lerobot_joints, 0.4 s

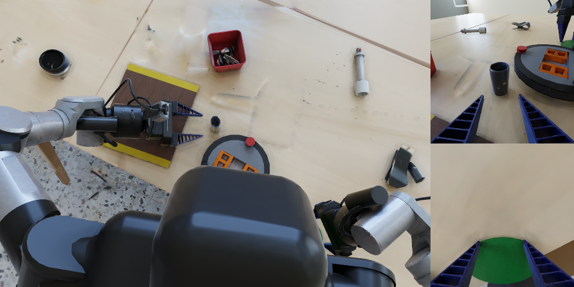R joints 20 -71 8 -144 -61 79 14, 112 -273 14, -6 11 -99, -87 -49 0, 70. L joints -57 61 -101 -79 28 -49 64, 342 77 34, 16 -96 -24, -99 -16 0, 56. Camera 92 -1 983, 21 3 -98, 14 -99 0
{"right_j1.pos": 19.6, "right_j2.pos": -70.8, "right_j3.pos": 7.6, "right_j4.pos": -143.6, "right_j5.pos": -61.3, "right_j6.pos": 78.8, "right_j7.pos": 13.9, "right_grip.pos": 67, "left_j1.pos": -56.9, "left_j2.pos": 60.8, "left_j3.pos": -100.8, "left_j4.pos": -78.5, "left_j5.pos": 27.5, "left_j6.pos": -49.4, "left_j7.pos": 63.6, "left_grip.pos": 54}

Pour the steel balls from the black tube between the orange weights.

{"right_j1.pos": 19.6, "right_j2.pos": -70.8, "right_j3.pos": 7.6, "right_j4.pos": -143.6, "right_j5.pos": -61.3, "right_j6.pos": 78.8, "right_j7.pos": 13.9, "right_grip.pos": 67, "left_j1.pos": -57.1, "left_j2.pos": 57.5, "left_j3.pos": -99.8, "left_j4.pos": -78.2, "left_j5.pos": 28.4, "left_j6.pos": -46.3, "left_j7.pos": 64.0, "left_grip.pos": 54}
